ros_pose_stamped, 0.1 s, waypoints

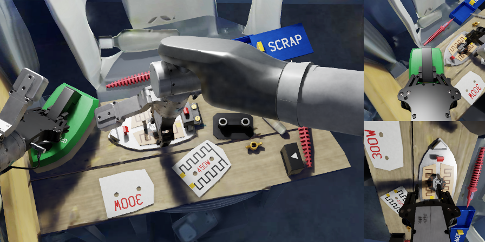R 456 41 110, 0 18 -98, 100 5 0, 42. L 502 230 191, 54 -46 -71, -65 -76 0, 22. Camera 124 68 1119, 32 -7 -95, -22 -97 0
right_pose: {position: {x: 0.4563, y: 0.0412, z: 0.1096}, orientation: {x: -0.688, y: -0.720, z: -0.065, w: 0.065}}
right_gripper: {position: 0.0417}
left_pose: {position: {x: 0.5024, y: 0.2303, z: 0.1912}, orientation: {x: 0.868, y: -0.319, z: 0.358, w: 0.133}}
left_gripper: {position: 0.0219}

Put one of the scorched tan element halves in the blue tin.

right_pose: {position: {x: 0.4558, y: 0.0435, z: 0.0943}, orientation: {x: -0.696, y: -0.713, z: -0.066, w: 0.063}}
right_gripper: {position: 0.0422}
left_pose: {position: {x: 0.5027, y: 0.2307, z: 0.1912}, orientation: {x: 0.868, y: -0.319, z: 0.357, w: 0.132}}
left_gripper: {position: 0.0000}
